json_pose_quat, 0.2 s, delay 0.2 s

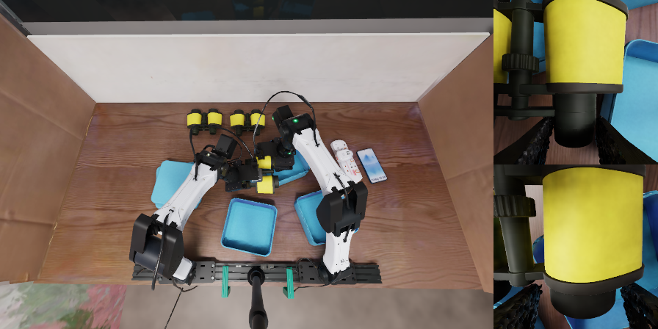R 388 -79 137, -3 16 -99, 100 3 -2, 65. L 306 34 134, 0 -53 -85, -100 -2 1, 34. Camera 65 28 898, 38 1 -93, 0 -100 -1
{"right": {"position": [0.388, -0.079, 0.137], "rotation": [0.065, -0.696, -0.713, -0.048], "gripper": 0.065}, "left": {"position": [0.306, 0.034, 0.134], "rotation": [0.198, 0.687, -0.672, 0.192], "gripper": 0.034}}

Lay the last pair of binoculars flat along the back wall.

{"right": {"position": [0.390, -0.128, 0.151], "rotation": [0.062, -0.696, -0.713, -0.056], "gripper": 0.066}, "left": {"position": [0.322, 0.055, 0.133], "rotation": [0.184, 0.719, -0.643, 0.188], "gripper": 0.000}}
